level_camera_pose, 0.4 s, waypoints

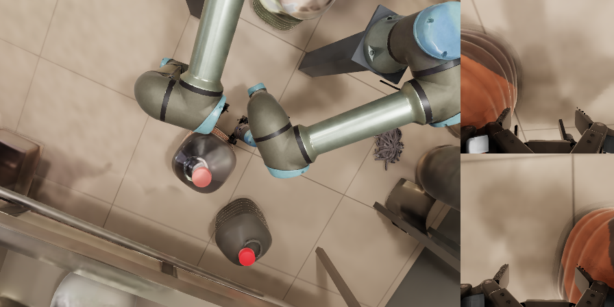R 86 1426 -199, -23 97 -1, -53 -14 -84, 87. L 21 1373 -143, 33 90 -29, 58 5 81, 86. Camera 1531, 4 97 -22, 100 -5 0
R522856200477597499447486416087 L505843214533590471558505581086

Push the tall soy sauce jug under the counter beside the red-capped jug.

R518853197475597497448484416088 L503841210532590469558507581087
